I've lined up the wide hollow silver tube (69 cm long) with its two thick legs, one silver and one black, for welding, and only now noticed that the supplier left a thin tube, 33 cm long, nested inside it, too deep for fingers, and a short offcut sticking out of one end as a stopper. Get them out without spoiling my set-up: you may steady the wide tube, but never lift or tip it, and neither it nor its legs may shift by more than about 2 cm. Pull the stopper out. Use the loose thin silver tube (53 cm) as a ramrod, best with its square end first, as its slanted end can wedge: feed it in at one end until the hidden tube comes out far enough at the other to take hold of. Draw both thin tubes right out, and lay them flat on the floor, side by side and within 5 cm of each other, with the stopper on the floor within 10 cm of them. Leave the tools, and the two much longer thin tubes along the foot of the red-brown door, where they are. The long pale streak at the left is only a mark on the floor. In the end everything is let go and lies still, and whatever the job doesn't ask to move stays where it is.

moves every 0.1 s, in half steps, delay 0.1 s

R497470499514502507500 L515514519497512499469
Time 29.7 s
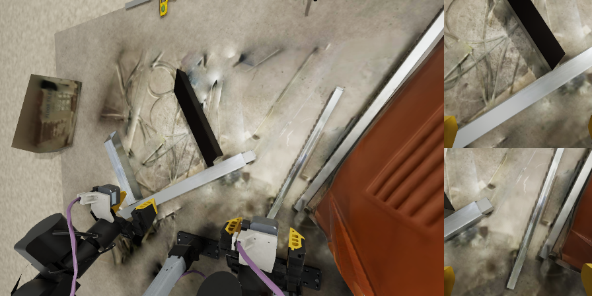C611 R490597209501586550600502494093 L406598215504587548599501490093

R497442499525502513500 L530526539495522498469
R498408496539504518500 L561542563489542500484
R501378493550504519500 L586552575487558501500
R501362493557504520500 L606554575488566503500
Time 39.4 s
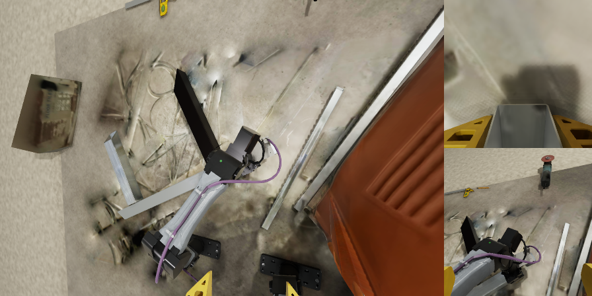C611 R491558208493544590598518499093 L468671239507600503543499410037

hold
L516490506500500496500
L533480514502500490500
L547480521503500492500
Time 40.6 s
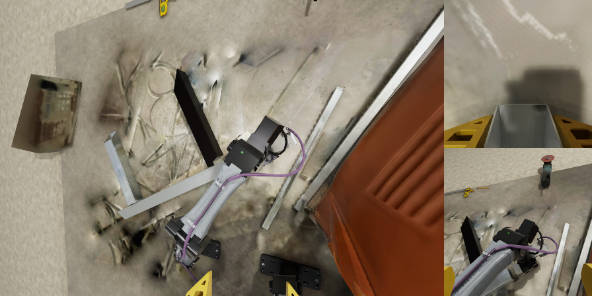C611 R491558208493544590598518499093 L484671248509599506542502409037

L515484500
L507484497
L504484498
L496492495496498502500
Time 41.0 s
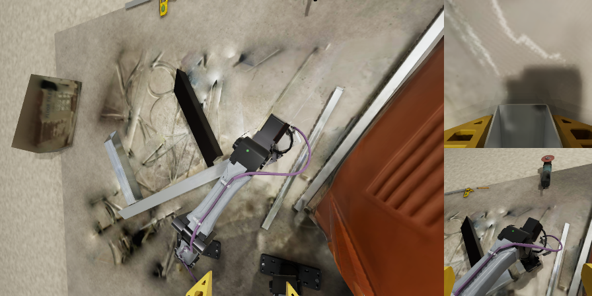C611 R491558208493544590598518499093 L486671249509599505542501409037

L492500492495498502500
L493500494
L493498494
L495498494
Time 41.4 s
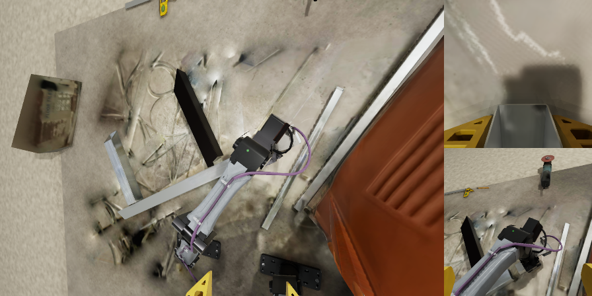C611 R491558208493544590598518499093 L486671248508600504542500409037

L495496494
L495496494
L493496494
L495496494
L495496494
L495496494
L495496494
L493496494
L495496494
L495496494
L491448489498498495490
L486400484500496489490
L487346486505496478490
L493294490513496466490
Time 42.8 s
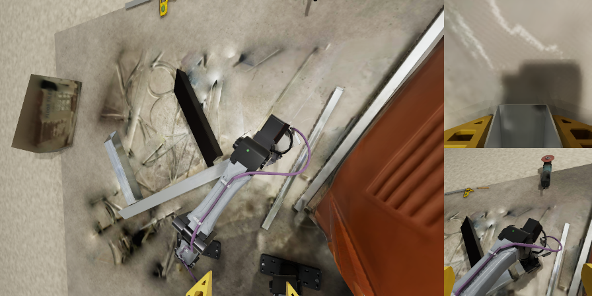C611 R491558208493544590598518499093 L485671247507600502542499409037

L463290514520482461490
L422314537522466462490
L370374547517450475490
L337430551510442489490
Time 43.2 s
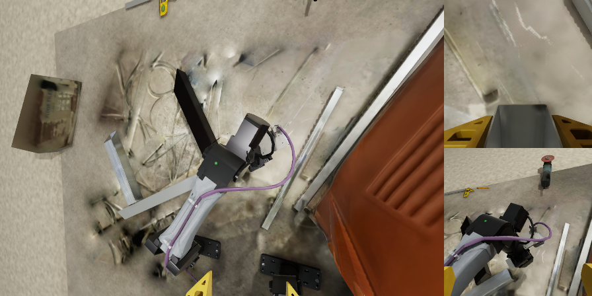C611 R491558208493544590598518499093 L478648249518598511550500413037

L335460547508440492490
L342462544509440496490
L343450535514440496490
L340436534518440496490
